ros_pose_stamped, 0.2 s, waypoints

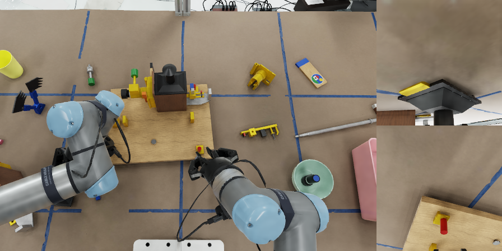R 350 -68 122, 56 25 -79, -40 92 1, 30. L 274 358 52, -63 57 -53, -70 -71 7, 41. Camera 187 -18 796, 35 -1 -94, 0 -100 1
right_pose: {position: {x: 0.3498, y: -0.0681, z: 0.1221}, orientation: {x: -0.190, y: 0.926, z: 0.069, w: 0.318}}
right_gripper: {position: 0.0297}
left_pose: {position: {x: 0.2740, y: 0.3584, z: 0.0519}, orientation: {x: -0.802, y: 0.347, z: 0.460, w: 0.157}}
left_gripper: {position: 0.0413}

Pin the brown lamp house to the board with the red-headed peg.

right_pose: {position: {x: 0.3682, y: -0.0642, z: 0.0799}, orientation: {x: -0.191, y: 0.927, z: 0.065, w: 0.317}}
right_gripper: {position: 0.0304}
left_pose: {position: {x: 0.2946, y: 0.3501, z: 0.0942}, orientation: {x: -0.829, y: 0.318, z: 0.432, w: 0.161}}
left_gripper: {position: 0.0410}
